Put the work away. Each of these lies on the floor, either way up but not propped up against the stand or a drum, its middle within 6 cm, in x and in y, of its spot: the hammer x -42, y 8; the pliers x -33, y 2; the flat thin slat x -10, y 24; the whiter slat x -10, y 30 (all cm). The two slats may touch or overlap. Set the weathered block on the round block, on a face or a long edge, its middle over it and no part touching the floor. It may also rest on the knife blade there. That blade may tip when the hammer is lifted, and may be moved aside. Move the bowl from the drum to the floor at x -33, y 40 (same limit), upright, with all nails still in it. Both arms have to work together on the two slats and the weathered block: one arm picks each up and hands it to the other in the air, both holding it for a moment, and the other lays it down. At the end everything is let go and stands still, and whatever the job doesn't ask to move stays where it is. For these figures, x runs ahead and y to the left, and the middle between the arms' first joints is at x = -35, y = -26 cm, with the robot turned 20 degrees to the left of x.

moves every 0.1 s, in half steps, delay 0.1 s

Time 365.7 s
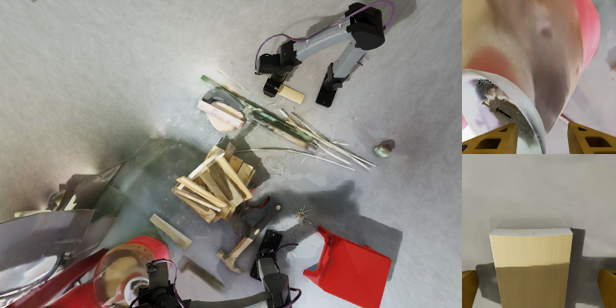C581 R548748373497600508545494589086 L436692173453588492587548508033

L490484502
L491482504501502506500
L490482502499502507500
L490482502499502507500
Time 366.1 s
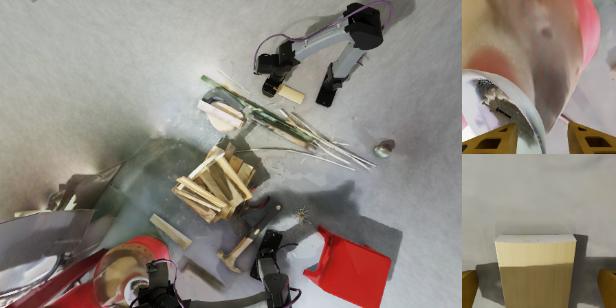C581 R547748373497600508545494589086 L436692173453588492587548508033

L490482502501502506500
L490482502501502506500
R504502500 L490482502501502506500
R504502500 L491482504501502506500
L491482504499502507500
R504500500 L491486504
R504500500 L493488503
L492488501
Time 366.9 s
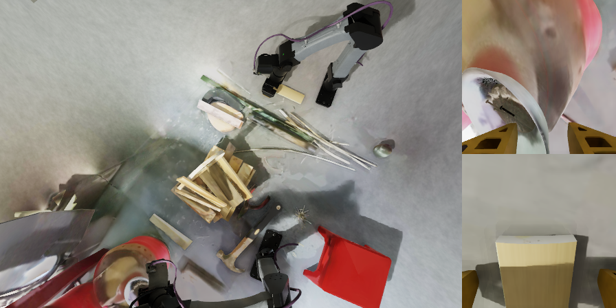C581 R547748373497600508545494589086 L436691173452587492587549508033

R504500500 L494488501
R504502500 L494488501
R504502498499500498460 L494488501500500504466
R504502500501500497460 L492488501500500504466
R504500500502500499460 L492488501500500504488
R503500503502500499460 L496494500499500503491
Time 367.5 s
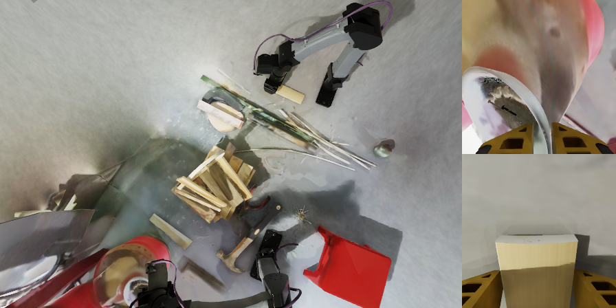C581 R547748372497600507545495589047 L435691173451587492587549508009

R505500502502500499460 L496494500499500503491
R503500503502500499460 L496494500499500503491
R503500503 L496494500
R503500503 L496494500
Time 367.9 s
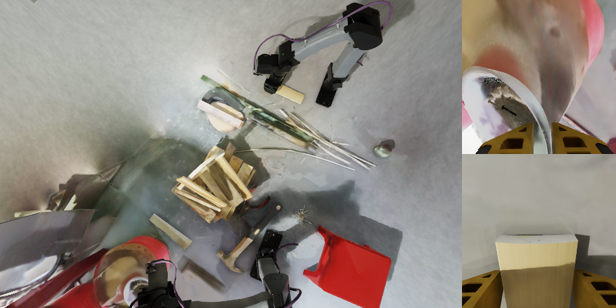C581 R547748372497600507545495589047 L435691173451587492587550508009

R505500502 L496494500
R503500503 L496494500
R505500502 L496494500
R505500502 L496494500
R503500503 L496494500
R503500503 L496494500
R505500502 L496494500
R503500503 L496496500
R503500503
R503500503
R505500502
R505500502
R503500503
R503500503
R505500502
R503500503
R503500503
R505500502
R503500503
R505500502
R503500503
R503500503
R503500503
R503500503
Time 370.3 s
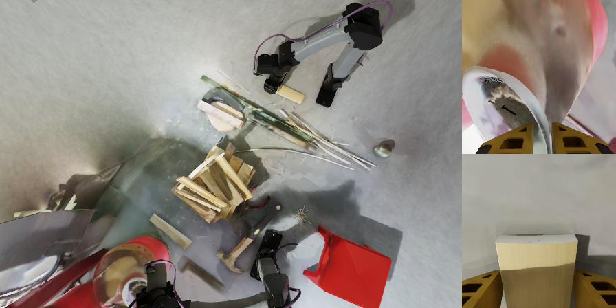C581 R547748372497600507545495589047 L435690173450586492586550508009

R505478502 L504486500
R505458502 L507474501
R504424498 L518456501
R496394495502502504490 L534452502502500495491
R489374470499510507490 L563468494502494490491
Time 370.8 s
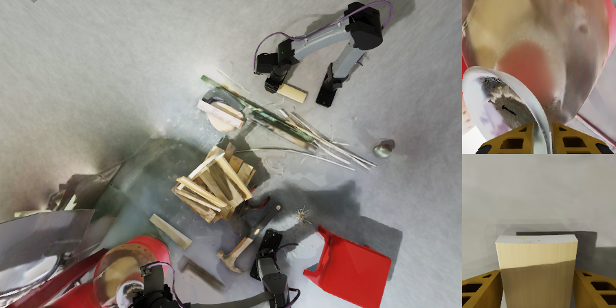C581 R547744372500600507545494589047 L433683173446584491583555507009

R493370446497518503490 L586488487502488486491
R498378422495526498490 L607526478502484486491
R504386411494532496490 L620546470501480488491
R503404400491542495490 L612574465500480491491
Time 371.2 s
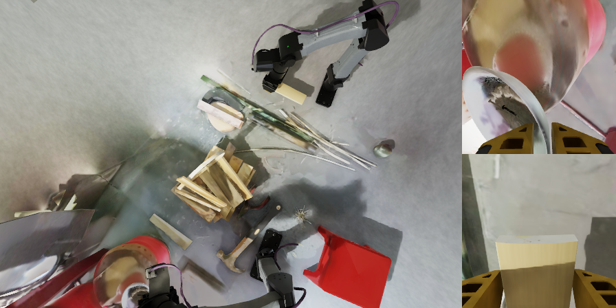C581 R541723361495600506551498586047 L444683172450586490585551511009

R504424393491548491490 L584584462501482497491
R502454383491554489490 L555594466501488502491
R497472376491560491490 L541596469500490504491
R495488377493562494490 L529596476500494509491
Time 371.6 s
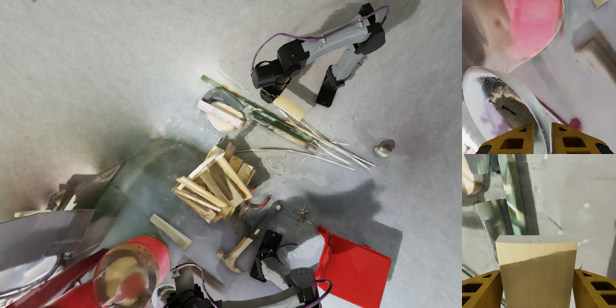C581 R539714344496600504564499577047 L456697167455588487587547518009

R492496381492564497490 L520594482500498509491
R491502397492560497490 L515596485499500512491
R492502409493556499490 L509596485499502512491
R493502431493548499490 L506596489499504512491
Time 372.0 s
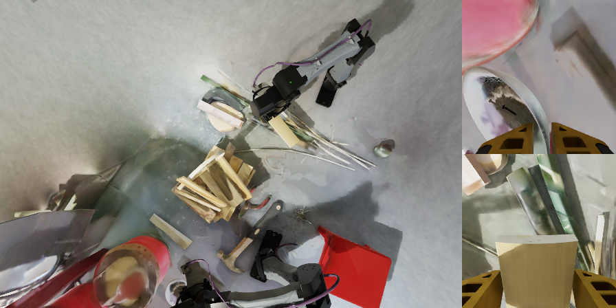C581 R538714324498600502581500558047 L461715164457589485586546521009

R496502443493540499490 L502590490501504513491
R500498467495528498490 L499578492501504513491
R501494482495518498490 L499572494501504513491
R503492492495510498490 L498566496500506511491
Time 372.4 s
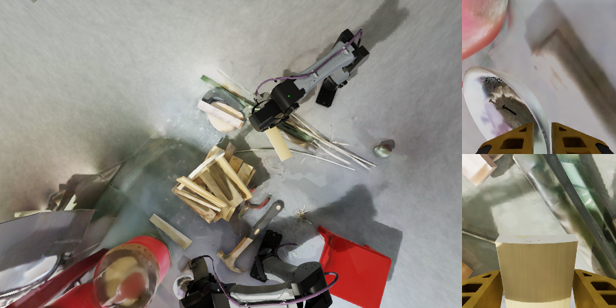C581 R537716316498600501590501543047 L463730163455588484586547521009

R504492494497504499490 L499566498501506506491
R505492496 L499558498502504504491
R503492497 L500548500502504504491
R504492494 L503536501
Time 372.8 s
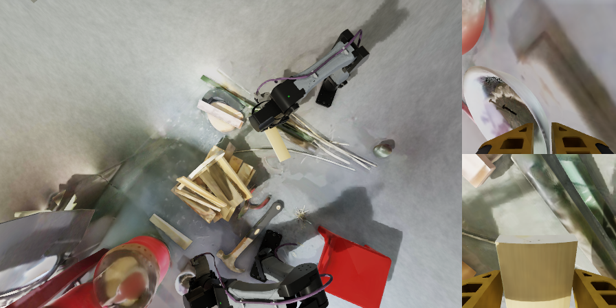C581 R537716316498600501591502541047 L462740162453587484585549520009

R504492494 L507530501
R504492494 L510528502
R505494496 L512530503
R505494496 L517532503
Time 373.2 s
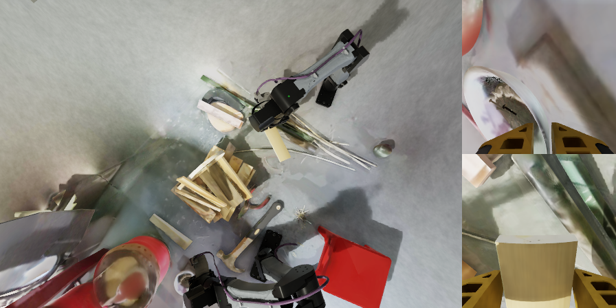C581 R537715316498600501591502541047 L461742162451586483583552519009

R505494496 L518532505
R505494496 L518528505
R505494496 L518522505505502498491
R503494497 L518520505505502498491
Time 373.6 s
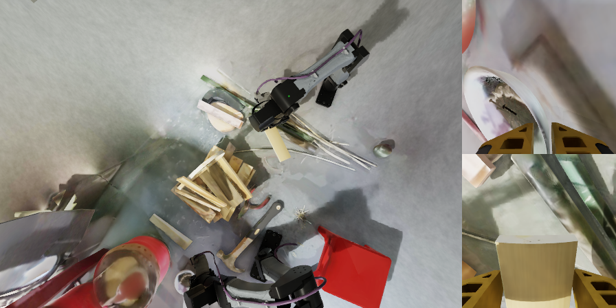C581 R537715316498600501591502541047 L461744162451585483583552519009

R502494495 L520520504505502498491
R503496497 L520520506505502496491
R503498497 L522520505505502496491
R503498497 L520520506505504496491
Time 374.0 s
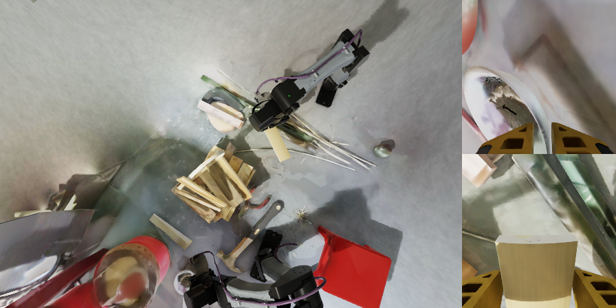C581 R537715315498600501591502541047 L461744162450585483583553519009

R503498497 L520520506505504496491
R503498497 L520520506505504496491
R503498497 L520520506505502496492
R503498497 L522520505505502496491
L518516505505502496491
L512510503
L512508503
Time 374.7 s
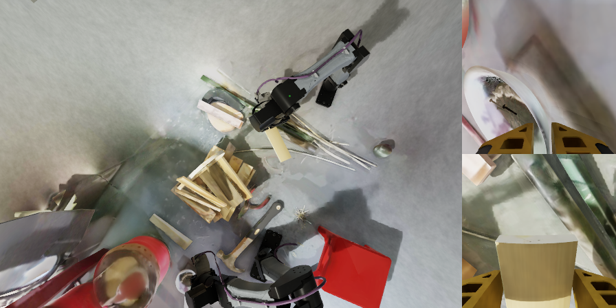C581 R537715315498600500591502541047 L462745162451586484583552520009

L512508503
L512510503
L511508506
L511510504
L511510504
L512510503
L511508504
L511510504
L512510503
L511508504
L511510506
L511514504
L512518503
L513518505503502497517
L513516505503502497517
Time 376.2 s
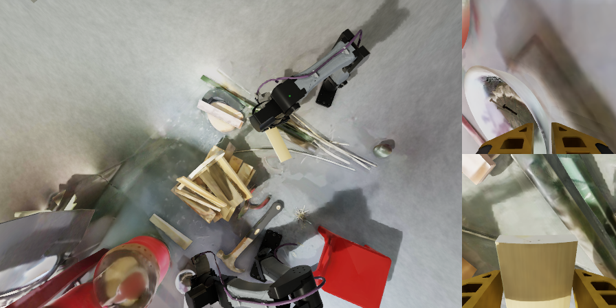C581 R537715315498600500591502541047 L462746162451585484583552520011

L513512505503502497514
L513514505
L513514505
L515514504
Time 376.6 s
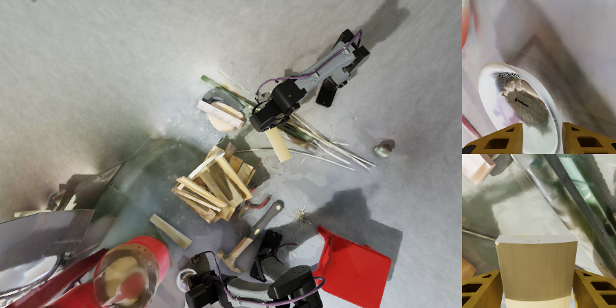C581 R537715315498600500591502541047 L461745162450585484583552520025

L526494508
L535474510
L544448520507500490500
L546432530513498485500
L543420551524494471506
L546418574537490461506
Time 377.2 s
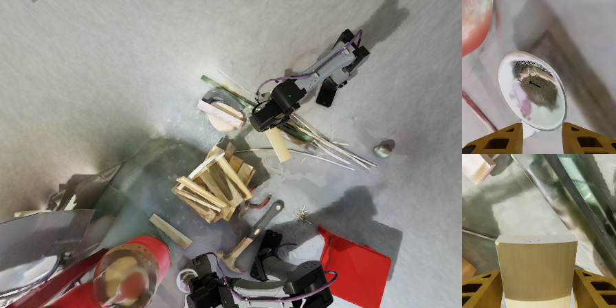C581 R537715315498600500591502541047 L463735163449585484582553520026

L574430601546492455508
L606448615549490452505
L636470623546490451507
L648468624542490457505
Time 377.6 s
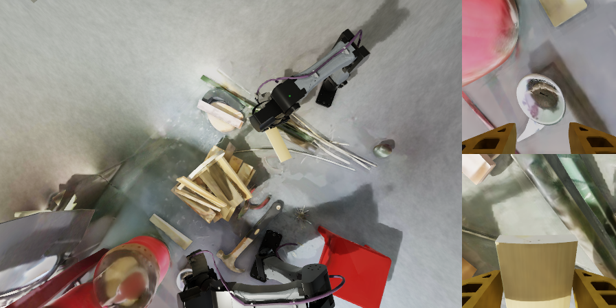C581 R537715315498600500591502541047 L468721178461592500588538529037

L647464618537490466508
L645464613534488469505
L642468607533488472507
L639470600532486473505
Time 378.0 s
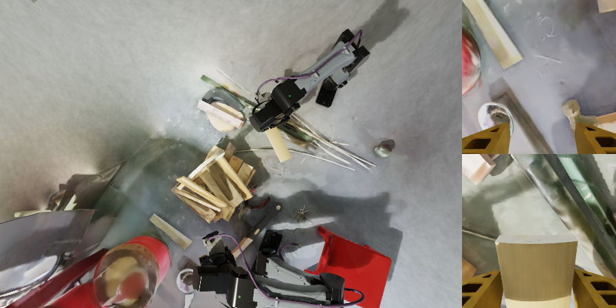C581 R537715315498600500591502541047 L482714196467593514591527531045

L636470592528484474507
L630470584523480474505
L621470575521476478507
L609470567518470481505
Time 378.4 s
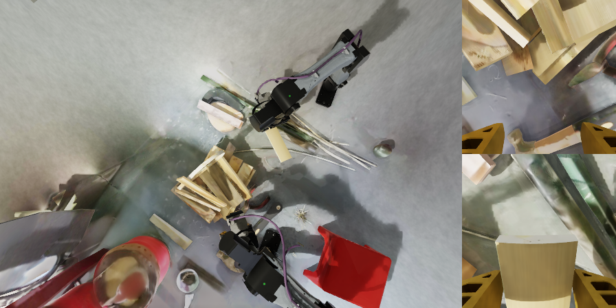C581 R537715315498600500591502541047 L505708220478592532595514526056

L597468564517468484507
L584464565518464487505
L576466571517464490507
L571468580519468494505
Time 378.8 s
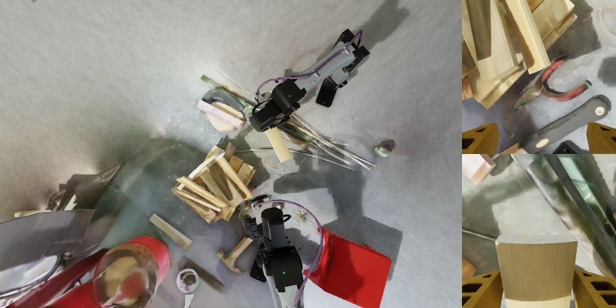C581 R537715315498600500591502541047 L525703234485590541596504527064

L567464591523470496507
L565460600528474498505
L564460607528478498508
L564464614528480498505
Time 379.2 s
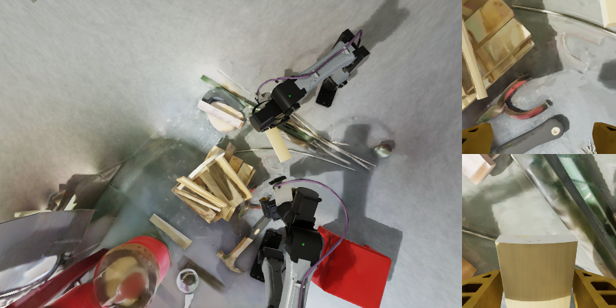C581 R537715315498600500591502541047 L538701248485588544595500531072

L557478617524482500507
L551492619521484502500
L533506608516486502505
L522514598514490502500
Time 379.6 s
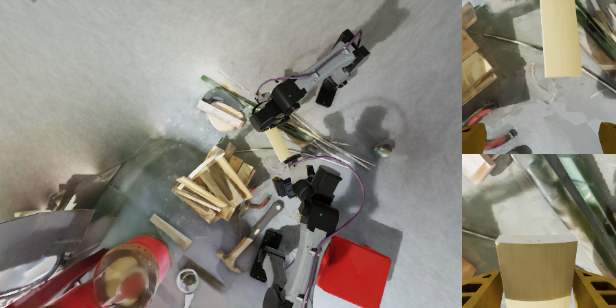C581 R537715315498600500591502541047 L550701269484585551593496536082

L503516571512492503500
L491516554510494502500
L486504533508494503500
L482500519506494504500
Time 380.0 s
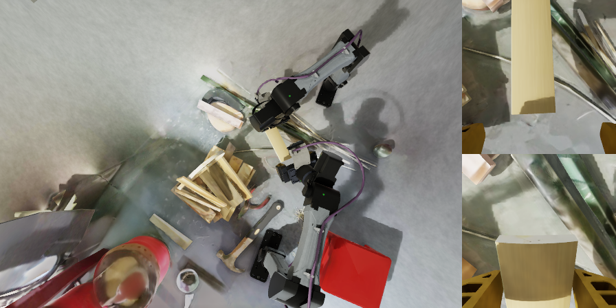C581 R537715315498600500591502541047 L553705278484583553593494537083

L485500507502496505500
L486500502501496506500
L484502498499496507500
L484504498499496507500
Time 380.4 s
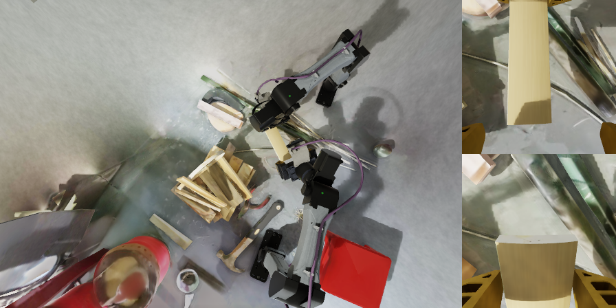C581 R537715315498600500591502541047 L553705280485582555592492537083

L484504498499496507500
L484504498499496507500
L483504497497496508500
L483504497497496508500
L485504496497496508500
L485504496496498506500
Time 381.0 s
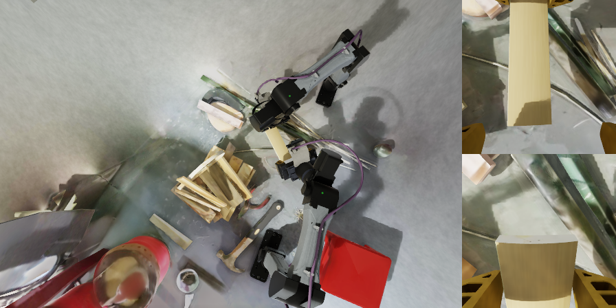C581 R537715315498600500591502541047 L553705280484582556592492538083

L485504496496498506500
L485504496496498506500
L488504497496498506500
L488504497496498506500
L488504497496498506500
L487504495498498505500
L487502495498498505500
L487502495498498505500
L488502497498498505500
L488502497498498505500
L488502497498498505500
L488502497498498505500
L488502497498498505500
L489502496
L493504494
L498504495
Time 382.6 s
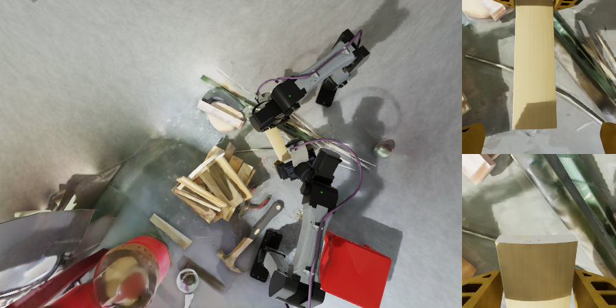C581 R537715315498600500591502541047 L551705280482581556592494539083

L498504495
L498504495
L494516507494500501500
L493528519490502502500
L486540528486502504500
L488540532485502505500
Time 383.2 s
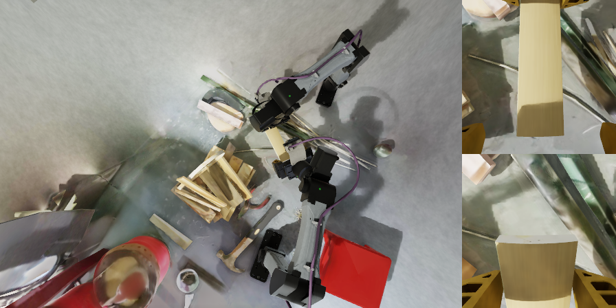C581 R537715315498600500591502541047 L549708281480583552592497540083

L492530530488504503500
L495524528490504502500
L498522521492504501500
L500520520492504501500
